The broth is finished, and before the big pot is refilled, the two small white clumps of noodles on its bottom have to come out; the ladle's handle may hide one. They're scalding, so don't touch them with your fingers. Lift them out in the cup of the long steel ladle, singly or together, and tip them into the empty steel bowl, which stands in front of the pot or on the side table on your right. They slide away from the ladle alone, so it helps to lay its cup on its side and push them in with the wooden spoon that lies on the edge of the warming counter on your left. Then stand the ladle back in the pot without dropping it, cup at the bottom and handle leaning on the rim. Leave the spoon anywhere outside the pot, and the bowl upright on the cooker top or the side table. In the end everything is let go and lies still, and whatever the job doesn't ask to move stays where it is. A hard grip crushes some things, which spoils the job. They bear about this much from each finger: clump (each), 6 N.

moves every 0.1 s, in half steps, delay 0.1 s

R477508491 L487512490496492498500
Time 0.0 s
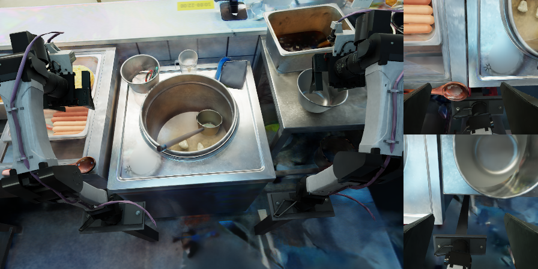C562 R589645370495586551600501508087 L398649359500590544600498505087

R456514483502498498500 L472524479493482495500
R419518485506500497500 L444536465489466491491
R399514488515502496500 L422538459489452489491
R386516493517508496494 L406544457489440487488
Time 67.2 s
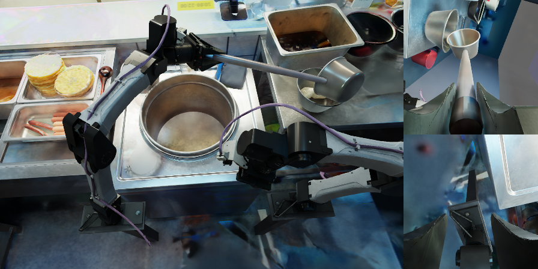C562 R531672307465593507521501598054 L510631392585530543519406528026

hold
L502468502504500498490
L502436504506500497490
L493418495508500497490
L480412484508500497490
L443428471506498499490
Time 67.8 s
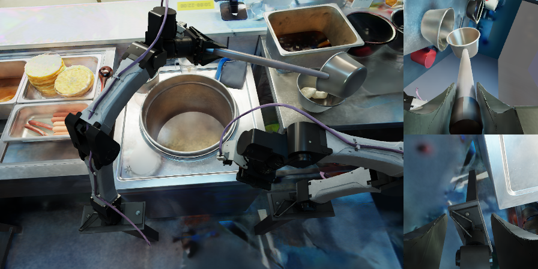C562 R531672307465593507521501598054 L510624392585531543519406529026

L413442470508496501490
L373444463509492505490
L346424454520492504490
L341414443527494507490
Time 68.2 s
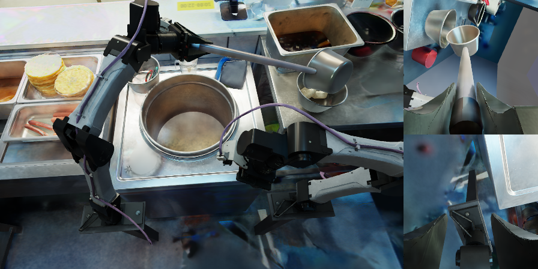C562 R531672307465593507521501598054 L496620391582535545521408533026

L350422436531498512490
L373446433532502522490
L392460439535504528490
L405474449535504530490
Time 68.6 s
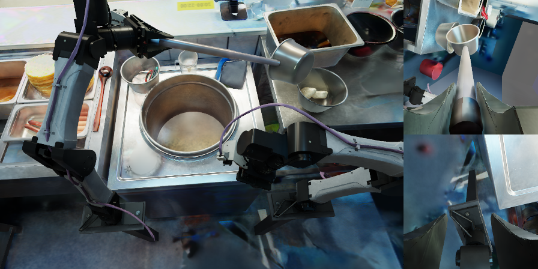C562 R531672307465593507521501598054 L470612386575537554525408529026

L409480453535502532490
L415488454530500534490
L420492457528498535490
L426496461526496537490
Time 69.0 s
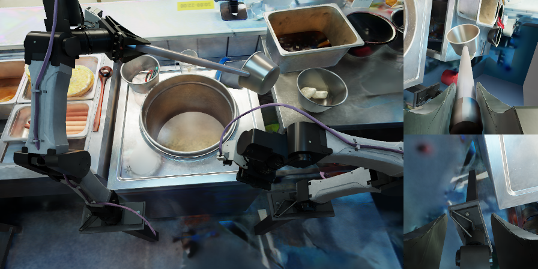C562 R531672307465593507521501598054 L455613383567545560539411523026

L425502467524494539490
L430514476518492540490
L434526480514492540490
L447548486505494541490
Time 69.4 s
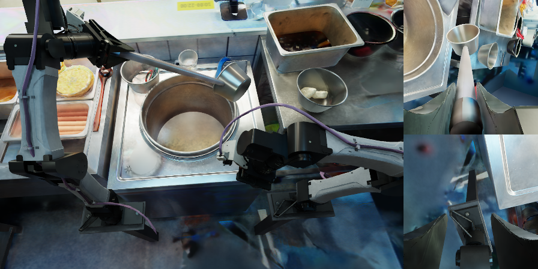C562 R531672307465593507521501598054 L443616381555552566553418521026

L457570489497494540490
L475590493489492541490
L484600502487492543490
L493602509491490543490
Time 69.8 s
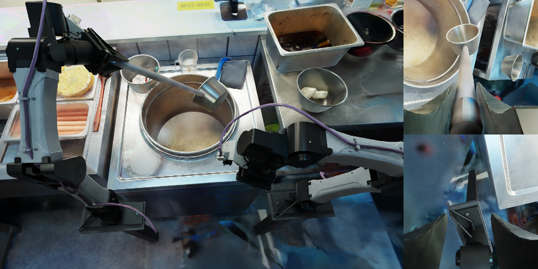C562 R531672307465593507521501598054 L437627382540563566565429528026

L497600510491490543490
L497606510489486545490
L497610512489484545490
L496622520487482545490
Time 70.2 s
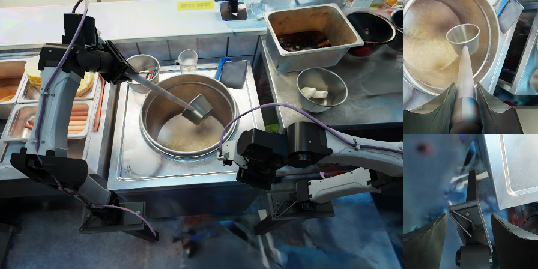C562 R531672307465593507521501598054 L439643386525573563576445535026

L493632525485480547490
L491606525489482541490
L487580523494484536490
L480548516501486530490
